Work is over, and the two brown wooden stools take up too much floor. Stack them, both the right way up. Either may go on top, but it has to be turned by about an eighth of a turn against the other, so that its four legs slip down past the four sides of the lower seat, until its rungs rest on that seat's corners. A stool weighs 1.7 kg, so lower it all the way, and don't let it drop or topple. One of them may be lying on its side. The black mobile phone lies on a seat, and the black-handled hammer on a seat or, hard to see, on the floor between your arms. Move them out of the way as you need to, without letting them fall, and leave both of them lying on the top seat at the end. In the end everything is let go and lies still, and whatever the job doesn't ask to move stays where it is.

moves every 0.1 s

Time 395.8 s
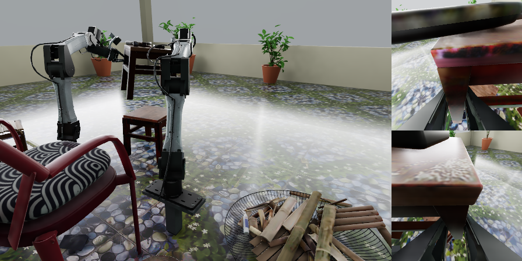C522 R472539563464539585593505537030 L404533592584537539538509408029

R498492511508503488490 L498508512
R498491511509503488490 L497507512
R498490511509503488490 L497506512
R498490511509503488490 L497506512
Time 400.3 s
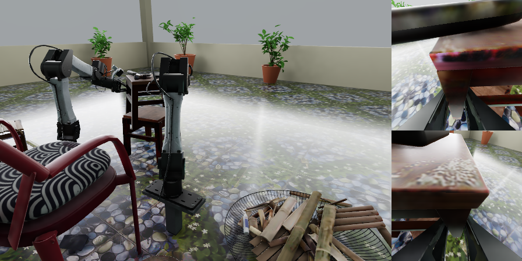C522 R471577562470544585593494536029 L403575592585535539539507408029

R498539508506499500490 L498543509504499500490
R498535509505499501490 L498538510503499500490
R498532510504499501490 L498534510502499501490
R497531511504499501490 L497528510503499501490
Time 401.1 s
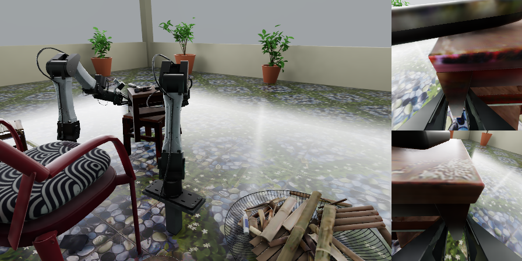C522 R472589561472542586593490535030 L404592591587533537538504408029

R496535507497499504490 L495520504499498504490
R496526507497499504490 L496511504500499504490
R496521508497499504490 L496507504501499504490
R496522508497499504490 L496507504501499504490
R496522508497499504490 L496507505501498504490
R496522508497499504490 L496507504501499504490
R496522508497499504490 L496507504501499504490
R496522508497499504490 L496507504501498504490
R496521508497499504490 L496507505501499504490
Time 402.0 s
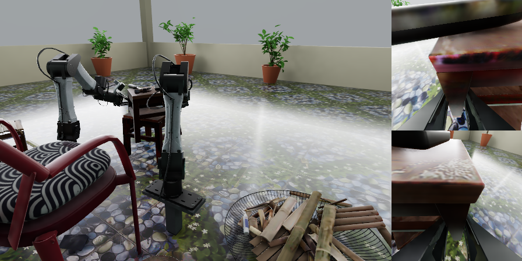C522 R472590562471541587593490536030 L403593592587533538538504408029

R496520507497499504490 L496507504500499503490
R497518504497500503490 L497507503500499503490
R498516500496501503490 L499507501
R498514499496501502490 L500507500
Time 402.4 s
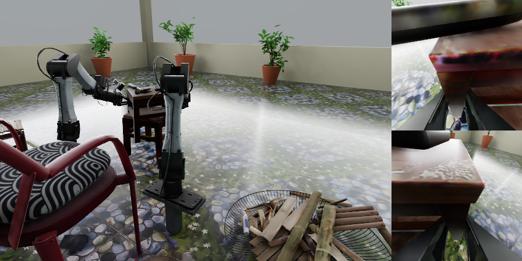C522 R471592564469539587593491537030 L403593593586534539540506408029

R499513498496501501490 L500507499
R500512497496501501490 L500507499
R501511497496501501490 L501507499
R501510497496501501490 L501507498
R501510497496501501490 L501506498
R500510497496501501490 L501506498
R500510497496501501490 L501506498
R501510497496501501490 L501506498
R501509497496501501490 L501506498
R501509497496501501490 L501506498
R500509497496501501490 L501506498
R501509497496501501490 L501506498
R501509497496501501490 L501506498
R501509497496501501490 L501506498
R500509497497501501490 L501506498
R500508497497501501490 L501506498
R501508497497501501490 L501506498
R501508497497501501490 L501506498
R501508497497501500490 L500506498
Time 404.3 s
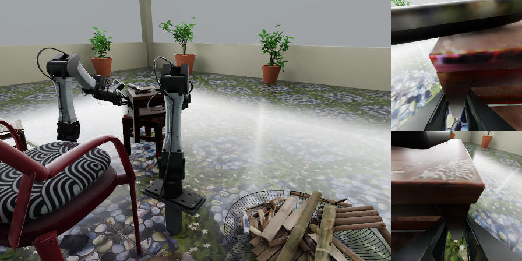C522 R471593564469539587593492537029 L402593593585534540540507408029

R500508497497501500490 L500506499
R501508497497501500490 L501506498
R501507498497501500490 L500506498
R501506498497500500490 L500507498
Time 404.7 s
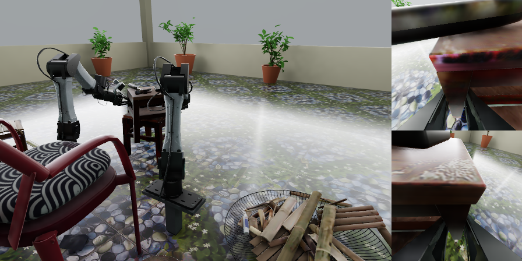C522 R471593564470539587593492536029 L403592593585534540540507408029

R500506498 L500506498
R500506498 L500506498
R499505498 L500506498
R499505498 L500506498
R499505498 L500506498
R499505498 L500506498
R499505498 L500506498
R499507498497500501540 L500508497496500500540
R499508497497500502540 L500510496495500500540
R500505495498499501540 L497509491496502500540
R502499493500499501529 L500510481497507501528
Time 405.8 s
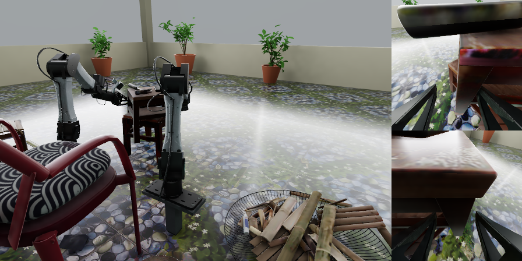C522 R471595563469543585593493537078 L399593596582535544546503411078

R505495485501499501524 L496508472498509501524
R508490477502499501511 L491504467499511500510
R512483469 L485496461501513500500
R514478465503500501500 L482491457503514499500
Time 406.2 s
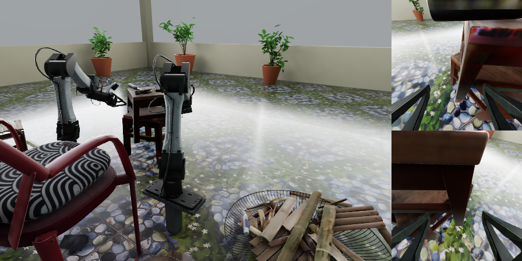C522 R473597555469546583593495538095 L390594593581539544548499413095

R515472466505500501500 L482486459505513499500
R514469467507500500500 L484483464507513498500
R511472476507500500500 L493483472508512498500
R508477484507500500500 L500485479508511498500
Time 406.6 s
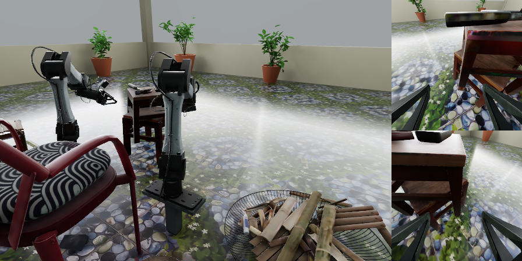C522 R478590545470544585593493536095 L379589590580539546549502413095

R504484493505500500500 L510490480507511498500
R501490496504500500500 L514493481506511498500
R500491498504500501500 L516494481506511498500
R500490498504500501500 L516494482506511497500
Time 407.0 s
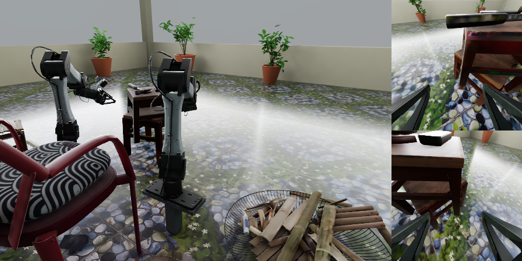C522 R479590544470543585593493537095 L378588590580539546549503413095

R500489499504500501500 L516494482506511497500
R500488499504500501500 L516494482506511497500
R500489500504500501500 L515496484505510498500
R501491501504500501500 L511499487503508498500
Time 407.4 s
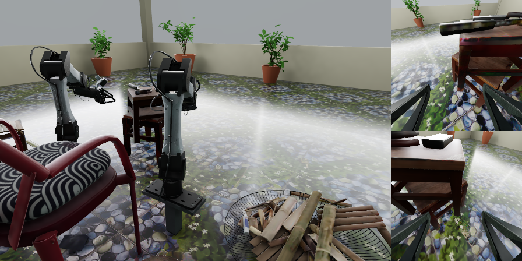C522 R479588543469542585593493537095 L380586587583535543544506410095

R501494502503500500500 L508503490501505499500
R501497502 L505505493
L502505497
hold
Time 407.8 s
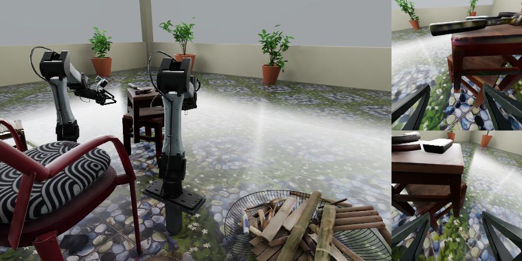C522 R479587544469540586593492537095 L382587585585534540541506409095

hold
hold
hold
hold
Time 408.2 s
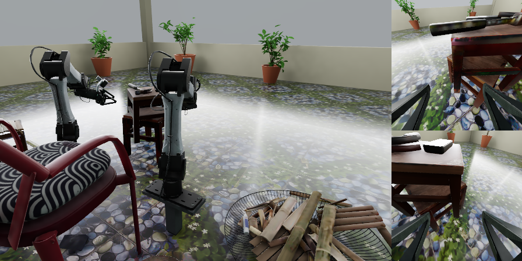C522 R479587544469540586593492537095 L382587585585534540540506409095

hold
hold
hold
hold
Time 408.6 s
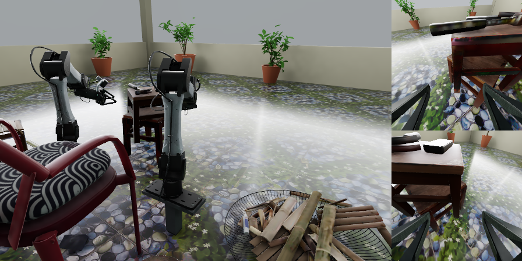C522 R479587544469540586593492537095 L382587585585534540540506409095

hold
hold
hold
hold
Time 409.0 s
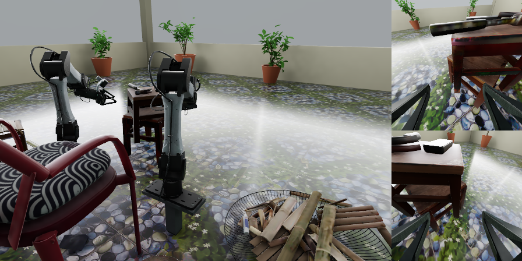C522 R479587544469540586593492537095 L382587585585534540541506409095

done
